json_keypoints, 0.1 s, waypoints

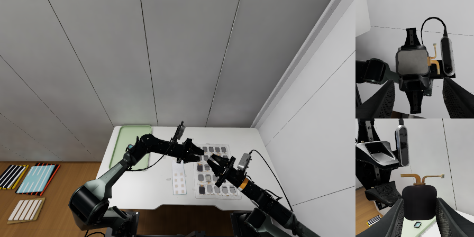R 195 -99 397, 64 77 9, 76 -61 -22, 33. L 201 -45 418, -11 -97 -22, 7 -23 97, 48. Camera -78 52 977, 65 0 -76, 1 -100 1
{"right": {"points": [118.8, -191.3, 385.3, 174.7, -83.2, 402.5, 215.5, -115.6, 390.5]}, "left": {"points": [213.5, 71.3, 445.1, 202.9, -52.8, 451.0, 198.3, -37.1, 385.4]}}

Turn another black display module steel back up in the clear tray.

{"right": {"points": [110.8, -192.9, 386.2, 165.2, -85.5, 407.5, 201.9, -112.2, 397.9]}, "left": {"points": [212.2, 70.4, 442.2, 201.4, -53.6, 447.6, 196.4, -38.1, 383.2]}}
